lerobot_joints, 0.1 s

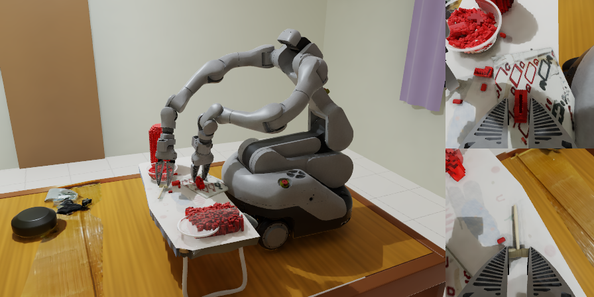R joints 35 -14 -133 -47 85 -24 31, 649 -54 36, 20 35 -92, 87 -48 0, 38. L joints -3 30 73 -96 -13 61 -49, 480 -23 48, 4 -34 -94, -99 -13 1, 42. Camera 958 1697 854, -31 -89 -34, -94 33 0
{"right_j1.pos": 35.0, "right_j2.pos": -13.6, "right_j3.pos": -132.5, "right_j4.pos": -46.7, "right_j5.pos": 84.9, "right_j6.pos": -23.6, "right_j7.pos": 31.0, "right_grip.pos": 32, "left_j1.pos": -2.8, "left_j2.pos": 30.0, "left_j3.pos": 72.9, "left_j4.pos": -96.1, "left_j5.pos": -13.2, "left_j6.pos": 60.6, "left_j7.pos": -49.3, "left_grip.pos": 35}

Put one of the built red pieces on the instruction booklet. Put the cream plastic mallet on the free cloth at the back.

{"right_j1.pos": 34.4, "right_j2.pos": -13.3, "right_j3.pos": -132.7, "right_j4.pos": -46.3, "right_j5.pos": 84.7, "right_j6.pos": -23.6, "right_j7.pos": 30.6, "right_grip.pos": 48, "left_j1.pos": -3.0, "left_j2.pos": 30.6, "left_j3.pos": 73.0, "left_j4.pos": -97.6, "left_j5.pos": -13.1, "left_j6.pos": 61.6, "left_j7.pos": -49.3, "left_grip.pos": 37}
